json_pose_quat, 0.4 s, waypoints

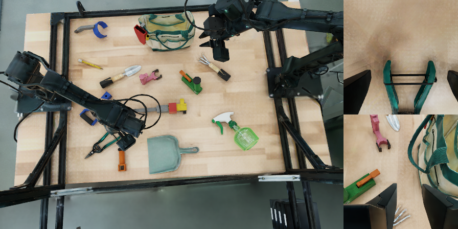R 120 -123 175, 7 66 -74, 99 2 11, 26. L -167 230 19, -16 19 -97, -79 -61 1, 79. Camera -319 11 986, 22 -1 -98, -6 -100 -1
{"right": {"position": [0.120, -0.123, 0.175], "rotation": [0.217, -0.640, -0.680, -0.284], "gripper": 0.026}, "left": {"position": [-0.167, 0.230, 0.019], "rotation": [0.049, -0.889, 0.440, 0.116], "gripper": 0.079}}

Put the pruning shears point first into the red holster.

{"right": {"rotation": [0.216, -0.640, -0.681, -0.284], "gripper": 0.027}, "left": {"position": [-0.169, 0.232, 0.015], "rotation": [0.052, -0.889, 0.440, 0.114], "gripper": 0.026}}
